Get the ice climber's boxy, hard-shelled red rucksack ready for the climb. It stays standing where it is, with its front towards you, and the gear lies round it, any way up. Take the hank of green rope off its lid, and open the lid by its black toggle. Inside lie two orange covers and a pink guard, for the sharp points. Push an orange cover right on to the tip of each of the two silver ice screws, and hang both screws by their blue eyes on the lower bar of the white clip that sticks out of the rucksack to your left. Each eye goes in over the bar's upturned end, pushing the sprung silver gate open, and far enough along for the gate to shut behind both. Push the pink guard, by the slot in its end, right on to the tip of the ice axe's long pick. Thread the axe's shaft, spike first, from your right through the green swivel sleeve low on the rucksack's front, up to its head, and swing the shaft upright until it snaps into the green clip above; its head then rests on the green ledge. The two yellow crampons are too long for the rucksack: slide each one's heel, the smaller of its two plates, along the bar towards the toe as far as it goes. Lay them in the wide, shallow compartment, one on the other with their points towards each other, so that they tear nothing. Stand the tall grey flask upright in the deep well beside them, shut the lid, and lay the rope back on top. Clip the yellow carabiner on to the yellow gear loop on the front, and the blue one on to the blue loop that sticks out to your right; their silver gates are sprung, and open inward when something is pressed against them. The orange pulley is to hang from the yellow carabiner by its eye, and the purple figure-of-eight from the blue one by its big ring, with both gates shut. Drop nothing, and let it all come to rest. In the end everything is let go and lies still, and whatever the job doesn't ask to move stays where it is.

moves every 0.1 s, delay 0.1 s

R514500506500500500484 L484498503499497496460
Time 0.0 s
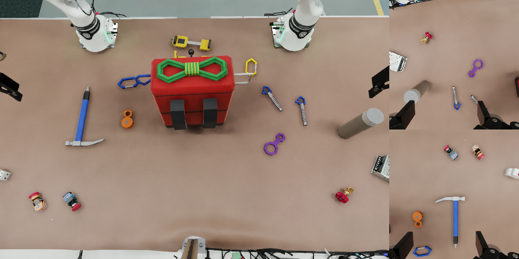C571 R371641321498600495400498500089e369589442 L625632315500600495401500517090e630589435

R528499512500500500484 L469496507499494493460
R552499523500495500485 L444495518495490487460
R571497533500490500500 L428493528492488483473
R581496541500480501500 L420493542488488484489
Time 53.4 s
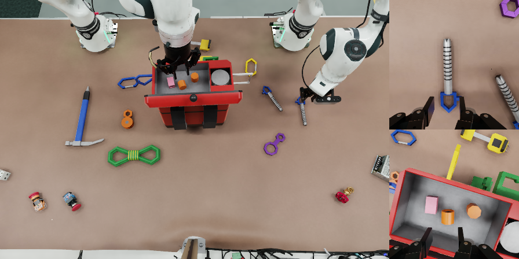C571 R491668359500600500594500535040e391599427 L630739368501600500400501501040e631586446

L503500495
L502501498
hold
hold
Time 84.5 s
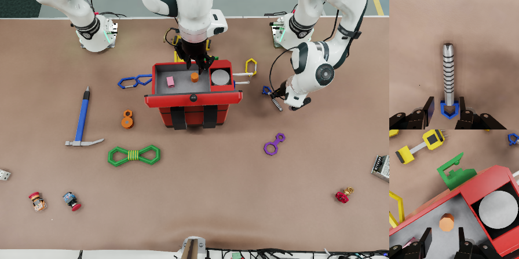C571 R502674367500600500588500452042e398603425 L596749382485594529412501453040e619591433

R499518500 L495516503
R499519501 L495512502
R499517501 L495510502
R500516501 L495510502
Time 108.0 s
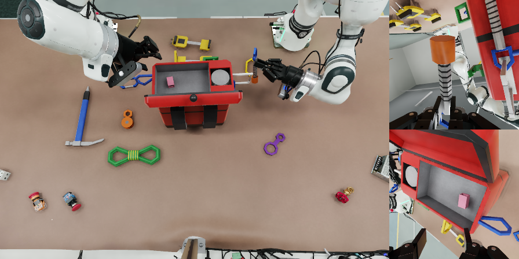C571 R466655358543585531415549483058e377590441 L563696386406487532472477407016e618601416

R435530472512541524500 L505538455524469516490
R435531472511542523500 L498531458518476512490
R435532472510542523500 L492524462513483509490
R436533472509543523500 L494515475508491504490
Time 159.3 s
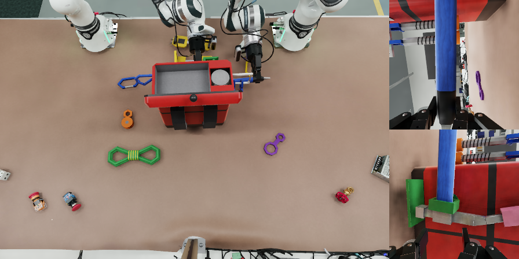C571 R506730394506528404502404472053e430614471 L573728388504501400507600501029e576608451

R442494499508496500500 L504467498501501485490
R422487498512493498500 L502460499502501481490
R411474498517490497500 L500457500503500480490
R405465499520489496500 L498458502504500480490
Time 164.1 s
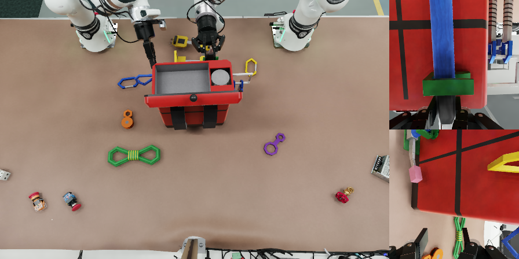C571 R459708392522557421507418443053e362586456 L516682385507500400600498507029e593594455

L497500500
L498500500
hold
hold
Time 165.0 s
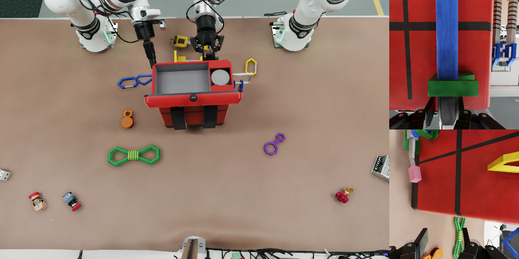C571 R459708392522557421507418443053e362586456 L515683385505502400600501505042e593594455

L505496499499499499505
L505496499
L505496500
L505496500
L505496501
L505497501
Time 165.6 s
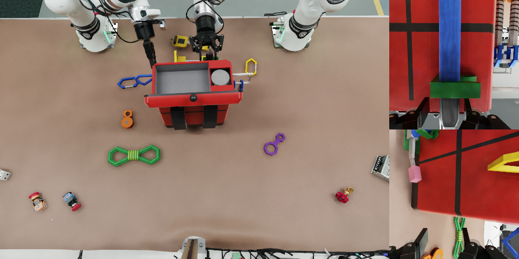C571 R459708392522557421507418443053e362586456 L515683385505502400600501505054e593594455

L504498501
L504499501
L502499510
L500499519
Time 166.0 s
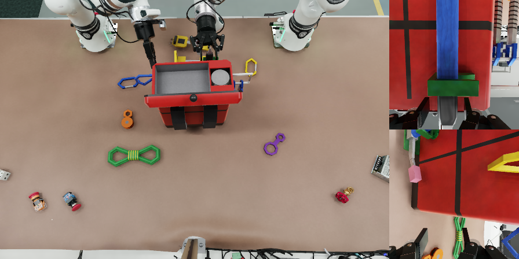C571 R459708392522557421507418443053e362586456 L515682385505501400600501505054e594594455

L499500527
L499501532
L501504533506498505536
L502507532511497510536
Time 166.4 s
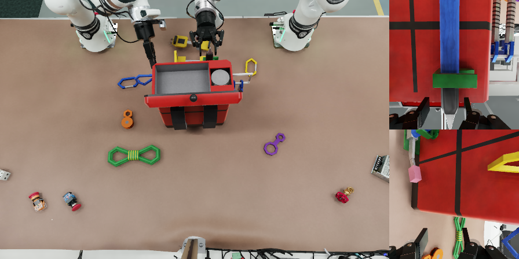C571 R459708392522557421507418443053e362586456 L514681391504500400600501504054e594594456

L502512532520495520535
L500517533528494528522
L498522533532492533510
L498524533534489534500
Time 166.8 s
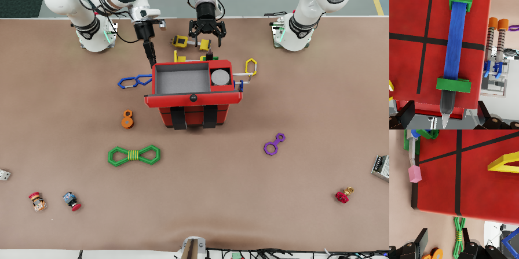C571 R459708392522557421507418443053e362586456 L515686401505519402598516508090e599591459

L500531532534486534500
L501537532535484533500
L501543532534481531500
L501546532534478529500
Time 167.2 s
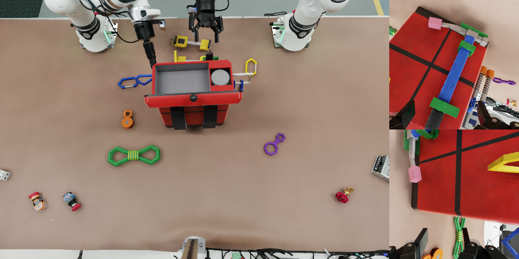C571 R459708392522557421507418443053e362586456 L515695412504557418585541533090e609588461

L500548531534475527500
L499549530534473526500
L499549528534471523500
L498549527534469521500
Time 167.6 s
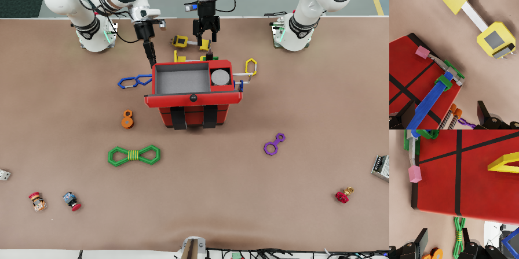C571 R459708392522557421507418443053e362586456 L515710421503583444563542566090e612587459

L498548524533467519500
L496549522532465517500
L494547518531465513500
L492546515529465510500
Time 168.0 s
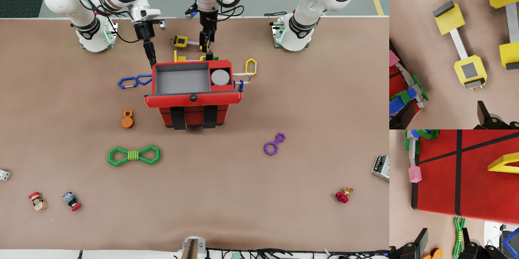C571 R459708392522557421507418443053e362586456 L517722428501597475531523592090e610588456

L490540510524471506500
L489536506520476504500
L489525504513484503500
L488516502508491502500
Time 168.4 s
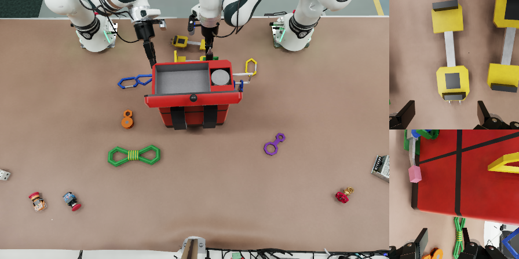C571 R459708392522557421507418443053e362586456 L518731430501600494508506599090e606589453

L487508502505495502500
L487504502504496501500
L487503501503497501500
L487503501503497501500
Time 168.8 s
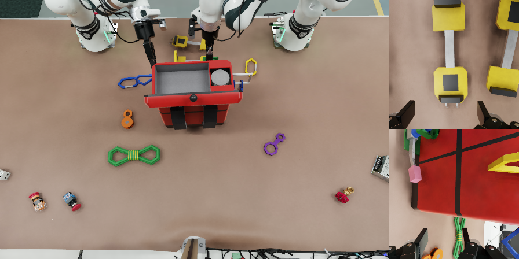C571 R459708392522557421507418443053e362586456 L518733431500600497504503600090e604590451

L489504501503498501500
L492505501
L495505500
L498503500
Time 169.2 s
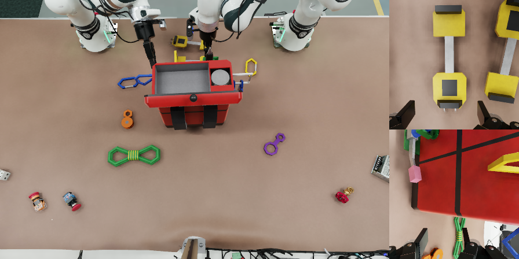C571 R459708392522557421507418443053e362586456 L515734431500600500502500600090e603591450

hold
hold
L501498499
L502497499
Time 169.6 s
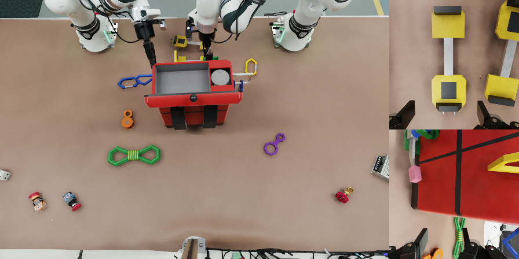C571 R459708392522557421507418443053e362586456 L514735431500600500502500600090e602591450

L502498499
L502498499
L502498499
L502498499
L502498499
L502498500
L502498500
L502498500
L502498500
L502499501
L503499501
L503500501
L503500501
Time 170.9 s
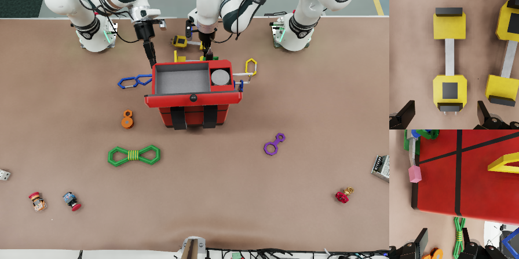C571 R459708392522557421507418443053e362586456 L515734431499600500502500600090e602591450

hold
hold
hold
hold
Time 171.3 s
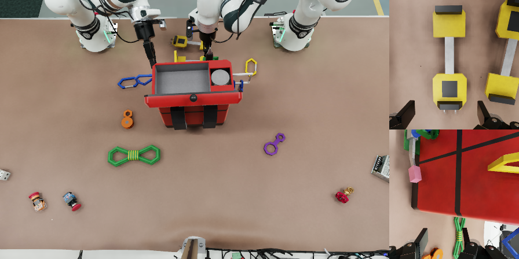C571 R459708392522557421507418443053e362586456 L515734431500600500502500600090e602591450

hold
L499511500
L499521500
L499531500
L497538499
L496535498
L494533497
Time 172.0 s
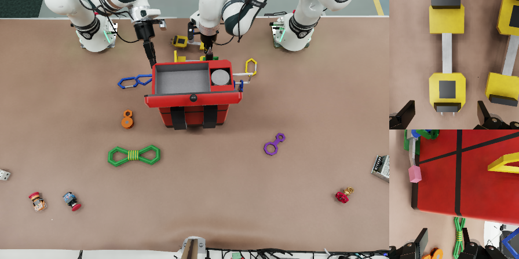C571 R459708392522557421507418443053e362586456 L517740431499600501502499600090e600592448

L494529497
L493526497
L492523498
L491520498
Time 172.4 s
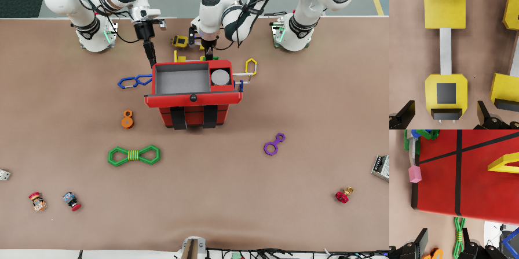C571 R459708392522557421507418443053e362586456 L517745431499600502503498600090e596594446

L491519498
L491519498
L490519498
L490519498
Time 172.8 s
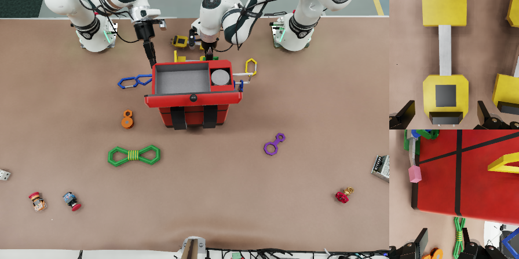C571 R459708392522557421507418443053e362586456 L517748431499600502502498600090e594596445

L490518498
L490515498
L490513498
L490511498
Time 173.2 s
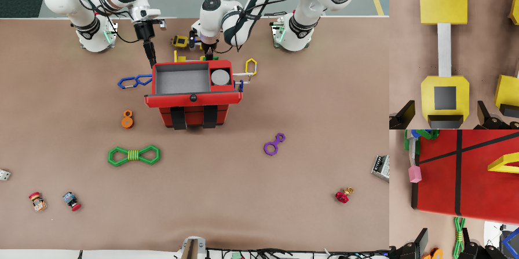C571 R459708392522557421507418443053e362586456 L517750431499600502502498600090e593597444

L490510498
L490510498
L491510499
L494508500
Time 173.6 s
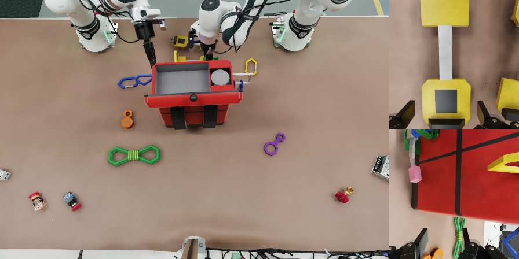C571 R459708392522557421507418443053e362586456 L516751431499600500502500600090e591597444

L496505499
L499501499
L501498499
L502497499
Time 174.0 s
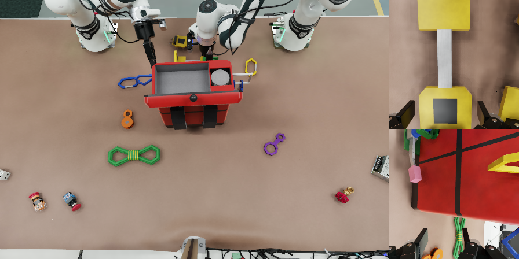C571 R459708392522557421507418443053e362586456 L514754431500600500502500600090e589599443

L502497500
L502497500
L502497500
L502497500
L502497500
L502497500
L502497500
L502497500
L503498501
L504499501
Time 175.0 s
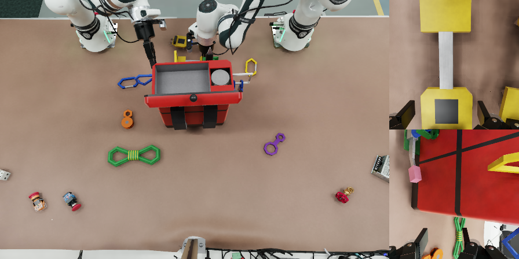C571 R459708392522557421507418443053e362586456 L514753431499600500502500600090e589599443

L504500501
L503500501
hold
hold
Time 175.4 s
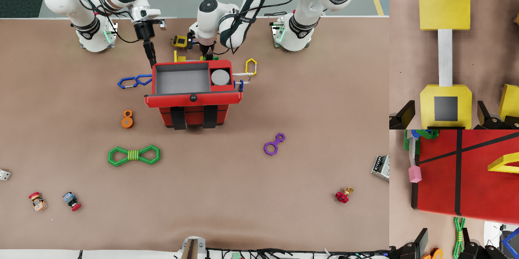C571 R459708392522557421507418443053e362586456 L515753431500600500502500600090e589599443

hold
hold
L499500500500500500460
L499500500500500500460
L499500500500500500460
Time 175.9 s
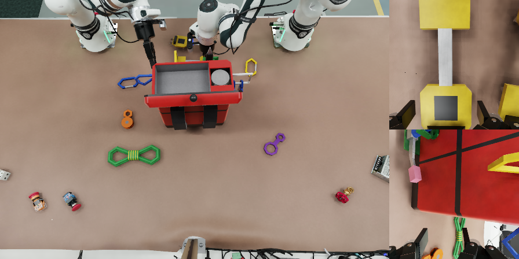C571 R459708392522557421507418443053e362586456 L515753431500600500502500600072e590599443

L499500500500500500460
L499500500500500500460
L499500500500500500460
L499500500500500500460
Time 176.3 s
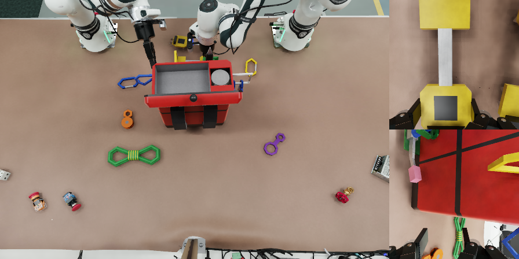C571 R459708392522557421507418443053e362586456 L515753431500600500502500600071e590598443

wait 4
L500485500
L500470500
L501460502503497503490
L503454504507494506490
R505493508493499502536 L510448509512491510490
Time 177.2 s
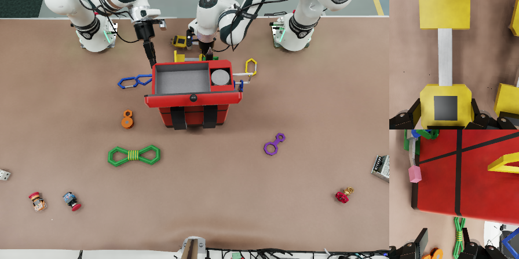C571 R459708392522557421507418443053e363586456 L513745431497600501499499600071e596595446

R511487517486498503536 L517446512516489513490
R521476532475494504535 L524439516518488515490
R528471545467492504522 L528432519519487516490
R534471551463489502508 L530421523522486518490
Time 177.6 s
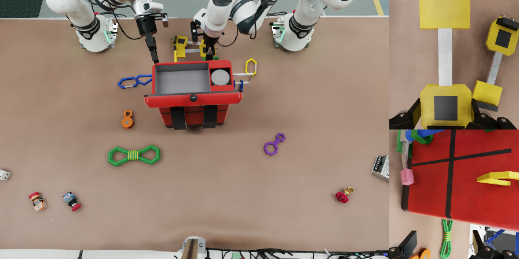C571 R463699397524540411512408462090e366586458 L517729435483597520487478597071e611589454

R538473552462487499500 L530412526524486519490
R541476548463483496500 L529405524527485521490
R546476544464480493500 L527401520530484523490
R553476538467475489500 L521404509534484524490
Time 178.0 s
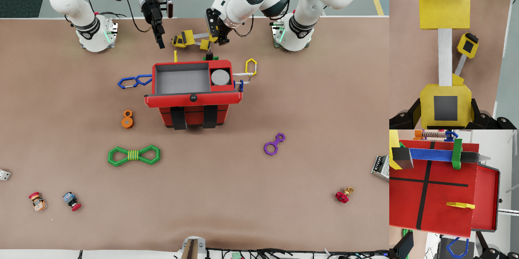C571 R472687410536506407513401498089e377586464 L524708441467587537477454586071e630585468

R556476533470472487500 L516407499537485525490
R558480518477471486500 L504423479537486524490
R558484505482472486500 L493437463537488522490
R548494486489480491500 L483458454529491518490
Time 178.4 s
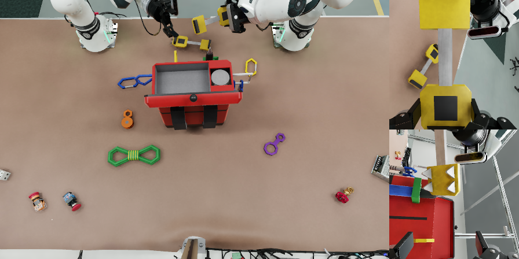C571 R489674420560468427492407535089e392589468 L533682440443557559477420555071e645587474

R538503473495487495500 L475473450521494514490
R525510478499493498500 L473486460512497510490
R516512489501495500500 L474492472507499507490
R511515498501496501500 L478493483504499507490
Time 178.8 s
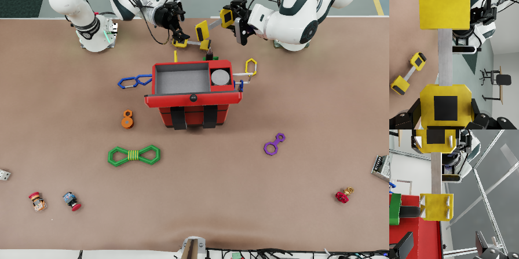C571 R496671412563460433485409540089e398591466 L531678431438544565480411541071e641585467

R508516502502496501500 L482490488503499507490
R507516502502496501500 L485489490502498507490
R507516502502496501500 L486488491501498507490
R507515501501497502500 L488491492501499506490
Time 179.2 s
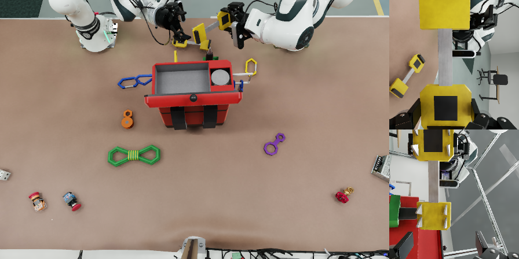C571 R497672413564460434484409539089e399592466 L528676429436541565482410539071e637585463

R505512499 L492495494501499504490
R504507498 L496499495
R502502499 L498501497
hold
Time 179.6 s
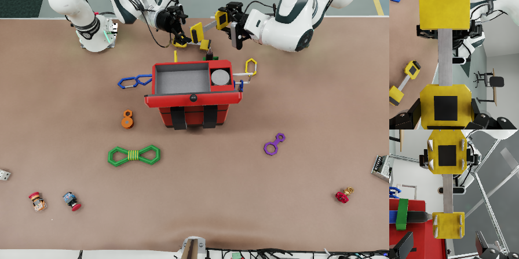C571 R499675412566461435484409538089e402593466 L526675428434538565484409538071e636585462

R500498501
R499498501
R498498500 L501499502
R498497500 L501499502
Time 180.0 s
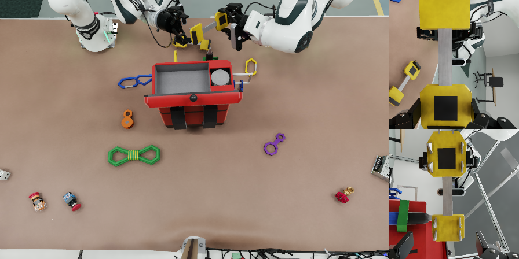C571 R499675413566462435484409538089e402593466 L526675427434538565485409538071e636585461

R498497500 L501499502
R498497500 L501499502
R498497500 L501499502
R498497500 L501499502
R498498500 L501499502
R498498500 L501499502
R498499500 L501499502
R498500500 L501499502
R498500501 L501499502
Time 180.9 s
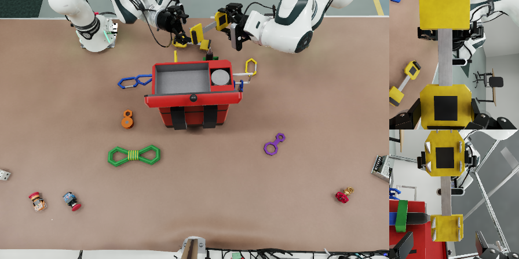C571 R499674413566462435484409538089e402593466 L526675427434538565485409538071e636585461

R498500501
hold
hold
hold
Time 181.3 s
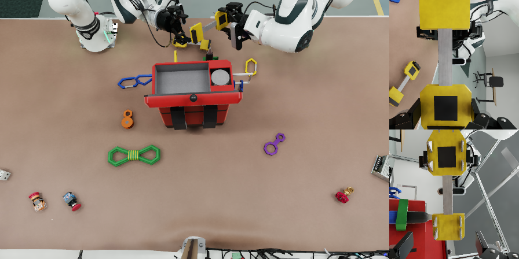C571 R498674413566462435485409538089e401593466 L526675428434538565485409538071e636585462

hold
hold
hold
hold
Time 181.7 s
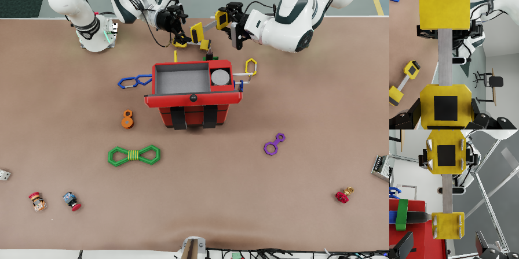C571 R498674413566462435485409538089e401593466 L527675428434538565485409538071e636585462

hold
R505497494
R509494488500501499500
R514492483
R518491479
R516493482
R515494483
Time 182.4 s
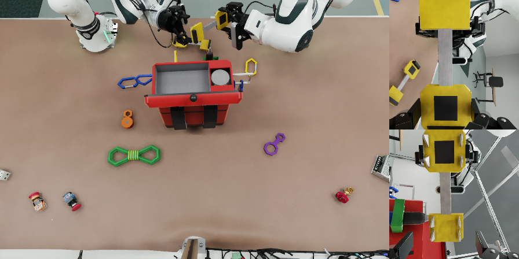C571 R501672409565461434484409538089e401592465 L527675428434538565485409538071e636585462

R514495486
R514495487
R512496489
R511496489
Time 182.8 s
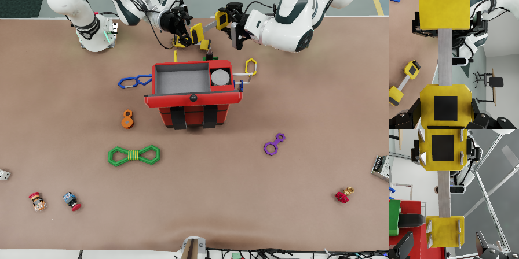C571 R503671407565461434484409538089e401592464 L526675428434538565484409538071e636585462

R511497490
R511497489
R511497489
R511497489
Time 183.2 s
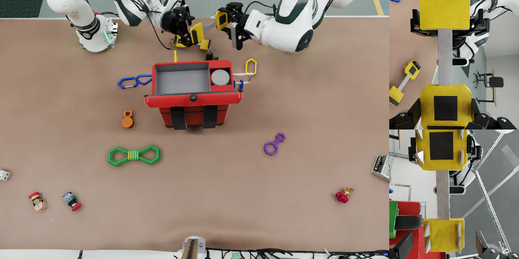C571 R505670405565461434484409538089e401592463 L526675428434538565484409538071e636585462

R510497490
R508498492
R507499493
R506500494
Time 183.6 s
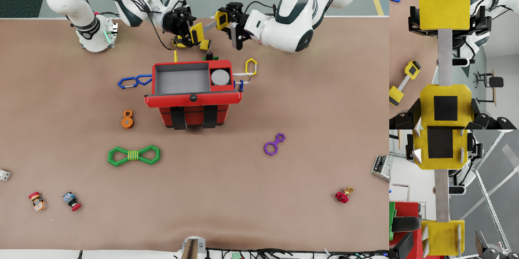C571 R506669404565461434484409538089e401592463 L526675428434538565484409538071e636585462

R506500494
R506500494
R505501495
R504501497
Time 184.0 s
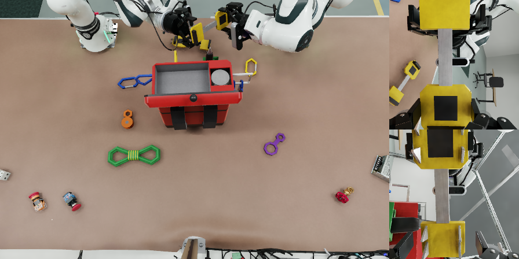C571 R507668403565461434484409538089e401592463 L526675428434538565484409538071e636585462

R503502499
R502503500
R501503501
R501503501
R501503501
R501503501
R501502501
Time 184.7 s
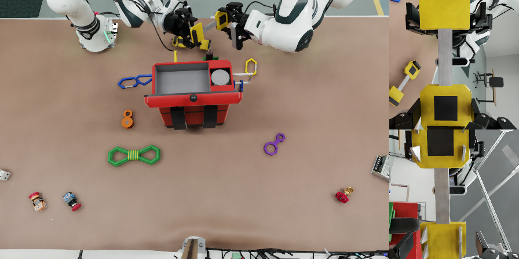C571 R507669403565462434484409538089e401592463 L526675428434538565484409538071e636585462

hold
hold
hold
hold
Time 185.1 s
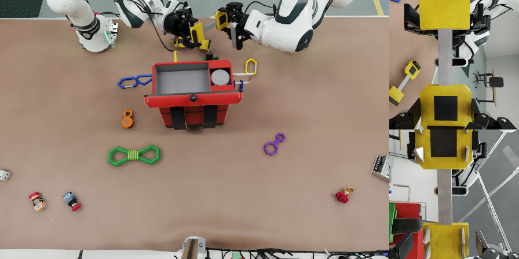C571 R508669403565462435485409538089e402593463 L526675428434538565484409538071e636585462

hold
hold
R499499501500500499460
R499499501500500499460
R499500501500500499460
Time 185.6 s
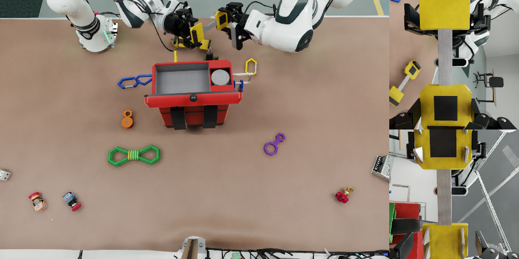C571 R508669402565461435484409538071e402593463 L526675428434538565484409538071e636585462

R499500501501500499460
R500501501501500500460
R500501501501500500460
R500501501501500500460
